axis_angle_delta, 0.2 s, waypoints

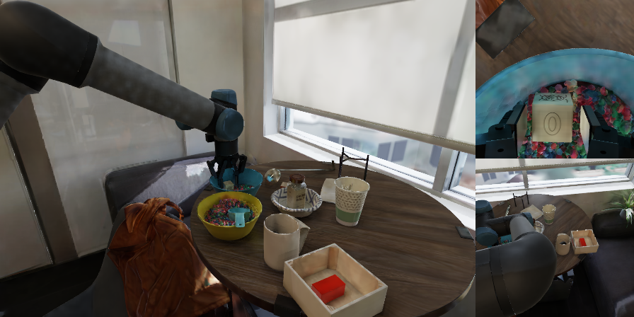R 737 -81 44, 0 0 -100, 86 -51 0, 41. Camera 81 -611 461, 75 55 -37, 59 -81 -3

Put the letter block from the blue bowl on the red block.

position: -0.1 0.0 -0.4; rotation: 0.28 0.93 0.23 0.2; gripper: 4.1
